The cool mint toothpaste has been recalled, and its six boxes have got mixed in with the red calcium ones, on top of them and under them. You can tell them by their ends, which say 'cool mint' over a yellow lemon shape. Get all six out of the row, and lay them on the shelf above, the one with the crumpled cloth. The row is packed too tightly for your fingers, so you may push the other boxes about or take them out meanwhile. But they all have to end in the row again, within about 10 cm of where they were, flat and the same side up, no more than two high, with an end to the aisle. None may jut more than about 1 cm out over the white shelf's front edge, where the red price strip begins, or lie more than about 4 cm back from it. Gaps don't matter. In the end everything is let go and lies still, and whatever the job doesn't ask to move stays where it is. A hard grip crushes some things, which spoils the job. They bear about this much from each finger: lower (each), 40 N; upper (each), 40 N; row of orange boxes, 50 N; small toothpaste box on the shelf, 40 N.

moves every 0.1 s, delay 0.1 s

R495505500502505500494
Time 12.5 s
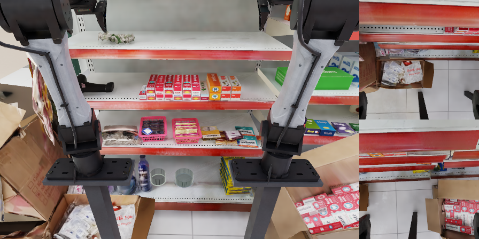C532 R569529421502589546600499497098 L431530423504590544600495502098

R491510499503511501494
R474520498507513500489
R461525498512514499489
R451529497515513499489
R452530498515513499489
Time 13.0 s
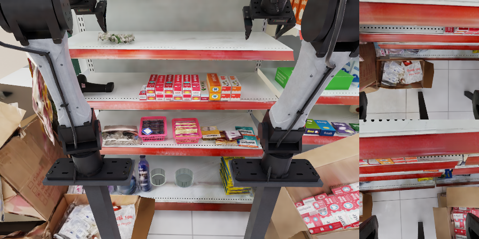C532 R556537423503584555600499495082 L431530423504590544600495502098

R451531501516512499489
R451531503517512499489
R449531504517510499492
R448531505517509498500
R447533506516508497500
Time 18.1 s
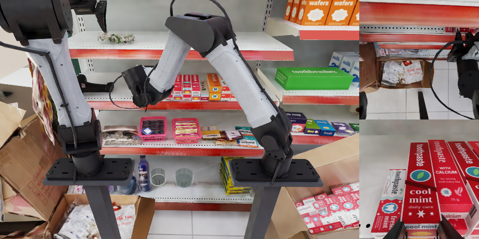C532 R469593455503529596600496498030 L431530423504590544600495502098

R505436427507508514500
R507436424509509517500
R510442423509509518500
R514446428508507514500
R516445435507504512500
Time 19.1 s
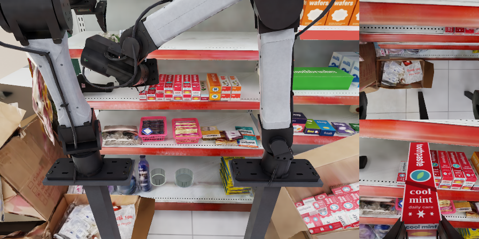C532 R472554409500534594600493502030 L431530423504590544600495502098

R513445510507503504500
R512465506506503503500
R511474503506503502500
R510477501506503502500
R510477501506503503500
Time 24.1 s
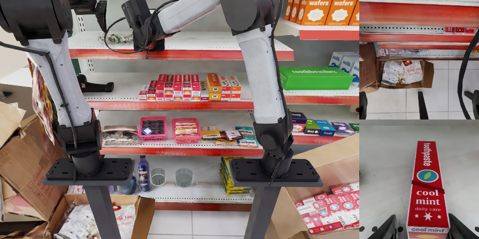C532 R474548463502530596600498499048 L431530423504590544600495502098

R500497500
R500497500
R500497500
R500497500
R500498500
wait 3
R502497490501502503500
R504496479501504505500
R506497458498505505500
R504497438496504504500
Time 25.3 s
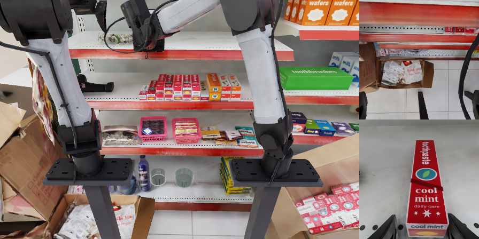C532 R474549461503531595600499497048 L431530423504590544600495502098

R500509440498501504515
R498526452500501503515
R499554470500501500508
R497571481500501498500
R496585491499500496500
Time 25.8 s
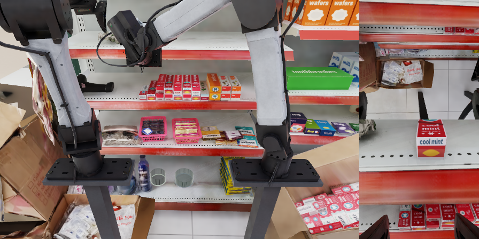C532 R470560442500533594600504499063 L431530423504590544600495502098

R497597495498499492500
R500590501498499492500
R502580506498499492500
R505558508498500493500
R508541508498500494500
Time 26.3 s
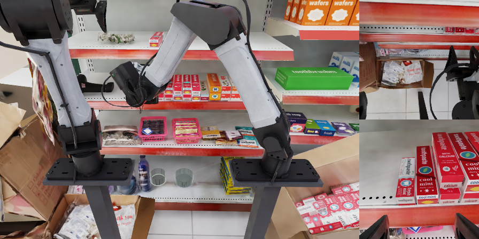C532 R466593443500534594600501499063 L431530423504590544600495502098

R507520506499500496500
R505509503499499497500
R503506500499499497500
R502505499499499497500
R502505499
R502505499
R502505499
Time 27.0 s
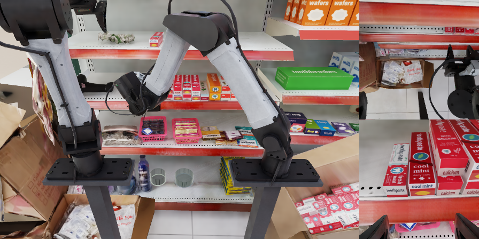C532 R468597445502534594600500498063 L431530423504590544600495502098

R502505499
R502504499
R502503499
R502502499
R502502499
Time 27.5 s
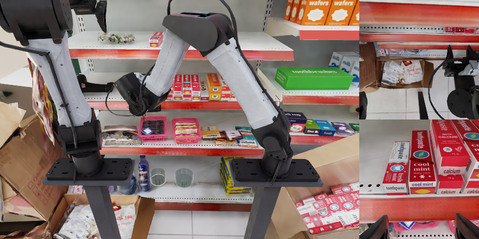C532 R468598445502535594600498499063 L431530423504590544600495502098

R502502500
R502502500
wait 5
R498504508499498499500
R496508517499495498500
R497508530499496498500
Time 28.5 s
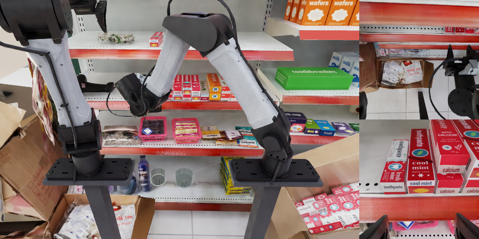C532 R469600447501535594600498500063 L431530423504590544600495502098

R496503537500497499500
R494495532501499502500
R494490524502500503500
R492490513502500503494
R492492508501500502494
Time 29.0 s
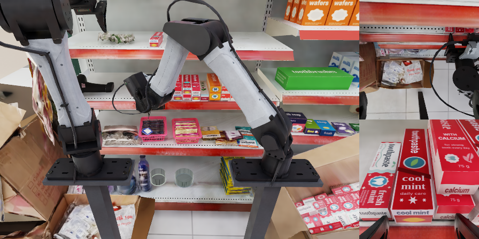C532 R470603457502536593600496500061 L431530423504590544600495502098

R493492506501500502489
R494492506501500502489
R495493505501500502489
R495493505501500502489
R496494504501500502489
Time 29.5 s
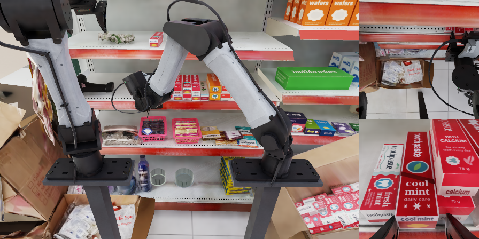C532 R469602458501536593600497500044 L431530423504590544600495502098

R497496503501500501489
R499498501501500501489
R500498501500500500489
R500499501500500500489
R500498500501500500489
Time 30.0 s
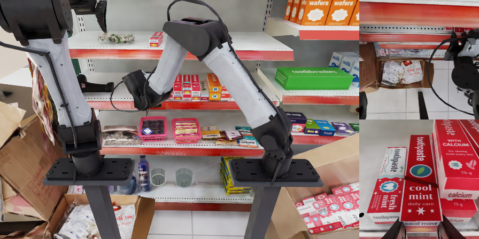C532 R468601458500535594600498500031 L431530423504590544600495502098

R503493493503502501494
R505488486504504502494
R507475468503505503494
R508458451503506505504
R505441436504507508500
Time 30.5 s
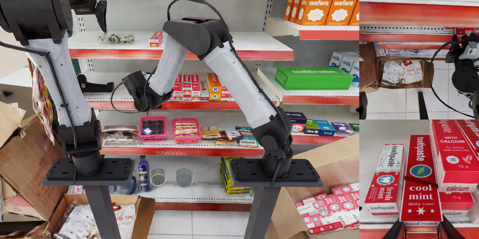C532 R470600454502536593600496500031 L431530423504590544600495502098

R504429432506508512500
R506426430508508515500
R509430428508507517500
R520437430507506513500
R529441434506504511500
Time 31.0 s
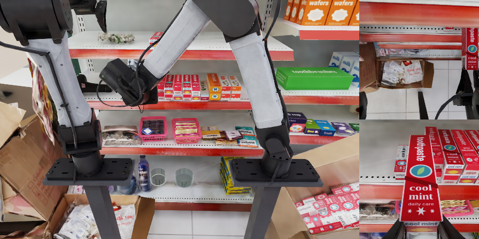C532 R470581424502538592600495500031 L431530423504590544600495502098

R538434454506502507500
R543426471505501504500
R542423492505501503500
R536423504506501504500
R524437509506502506500
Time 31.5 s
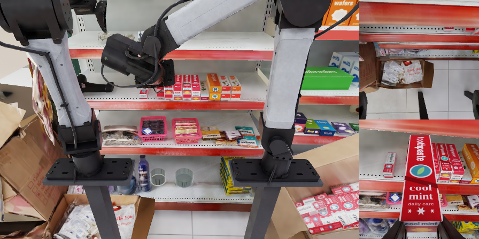C532 R484557409502539592600493501031 L431530423504590544600495502098

R520451510506503505500
R512471506505502503500
R509482502504501501500
R507485500503501501500
R507486500503501502500
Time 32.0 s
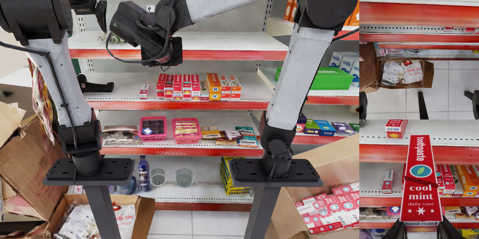C532 R488546412501537593600496500031 L431530423504590544600495502098

R506485500503501503500
R506486500503501503500
R505487500503501503500
R504491500503501502500
R503495500
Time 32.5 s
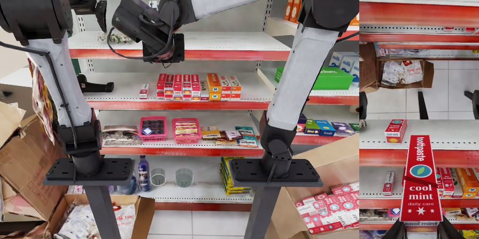C532 R489543411501536593600498500031 L431530423504590544600495502098

R501497500
hold
hold
hold
hold
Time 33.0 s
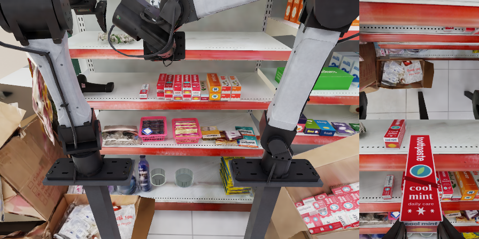C532 R490542412501534594600499499031 L431530423504590544600495502098

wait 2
R496506507497494492500
R492510514494489485500
R492514533492486483500
R491517549492485485500
R493518562493488490500
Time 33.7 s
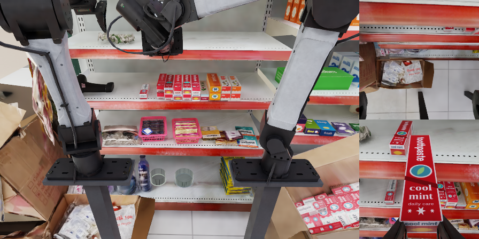C532 R488540420498534594600497503031 L431530423504590544600495502098

R492522566494490493500
R491525568494493495500
R490520569495494498500
R492512562497497501500
R494510554498498502500
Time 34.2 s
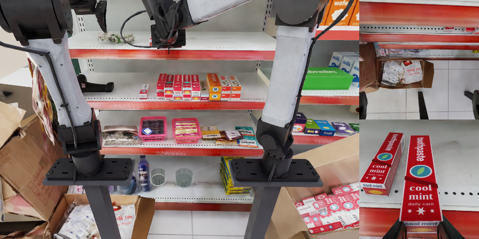C532 R491543453501535594600496500031 L431530423504590544600495502098

R494514535498499502500
R494517521499499503500
R492516510498498502500
R492514505497497501500
R493516504497497501500
